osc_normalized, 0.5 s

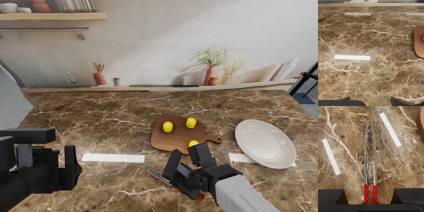R 302 -101 25, 18 45 -87, 90 -43 -4, 19. L 299 252 210, 72 1 -69, 1 -100 0, 74. Camera 160 -7 625, 69 0 -73, 0 -100 0

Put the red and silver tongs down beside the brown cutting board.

[-0.002, -0.001, -0.003, 0.001, -0.004, 0.000, 1.00, 0.000, 0.001, -0.003, -0.007, 0.002, -0.008, -1.00]
